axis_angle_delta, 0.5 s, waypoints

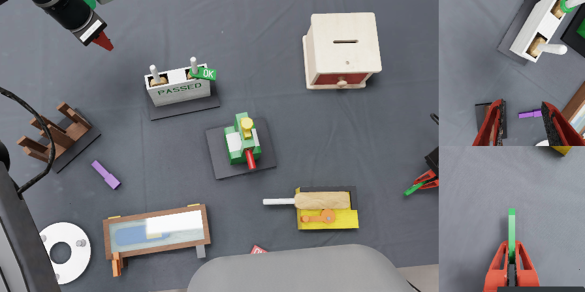R 261 -406 48, -17 32 -93, 89 45 -1, 7. L 580 240 270, -9 -26 -96, -80 -56 23, 31. Camera 211 64 921, 22 -3 -98, -12 -99 0

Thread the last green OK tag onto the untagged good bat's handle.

right position: 11.4 12.5 4.6; rotation: 0.55 0.39 -0.74 28.0; gripper: 0.0
left position: 0.0 0.0 0.0; gripper: 3.2
